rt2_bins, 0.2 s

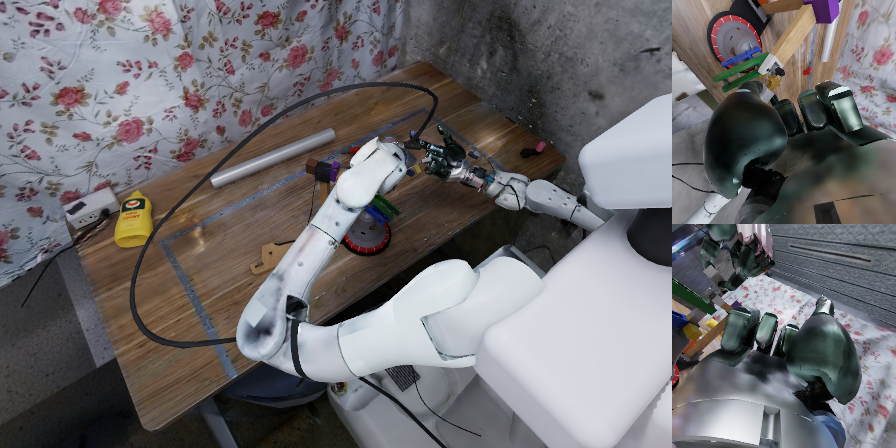R 452 -182 292, 45 30 84, -73 -42 54, 63, tips 36 -121 246, 38 -199 247, 37 -138 147, 59 -137 142, 72 -143 123. L 407 -18 244, 28 13 -95, 54 -84 4, 14, tips -30 158 228, -29 183 227, -9 153 138, 12 156 132, 27 165 118. Camera -57 482 1002, 47 -35 -81, -59 -80 0

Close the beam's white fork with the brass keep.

0 128 128 128 128 128 128 78 128 128 128 128 128 128 128 128 128 128 128 128 128 128 128 129 128 124 128 128 128 255 128 128 128 128 128 128 128 128 128 128 128 128 128 128 128
